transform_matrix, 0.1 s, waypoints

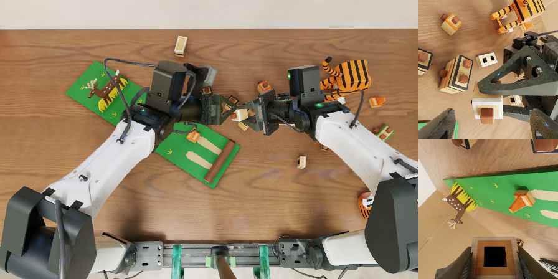R 357 -57 150, 25 77 -58, -78 -19 -60, 31. L 354 -9 196, 32 -79 -53, -43 -61 66, 59. Camera 65 33 784, 33 -1 -95, -1 -100 0
right matrix: 0.574 -0.778 0.255 0.357 -0.606 -0.194 0.771 -0.057 -0.551 -0.597 -0.584 0.150; gripper: 0.031
left matrix: 0.848 -0.426 0.315 0.354 -0.015 -0.614 -0.789 -0.009 0.529 0.664 -0.528 0.196; gripper: 0.059

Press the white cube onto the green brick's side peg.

right matrix: 0.597 -0.755 0.270 0.366 -0.592 -0.188 0.784 -0.058 -0.541 -0.628 -0.560 0.164; gripper: 0.000
left matrix: 0.856 -0.418 0.304 0.352 -0.019 -0.613 -0.790 -0.011 0.517 0.670 -0.532 0.191; gripper: 0.060
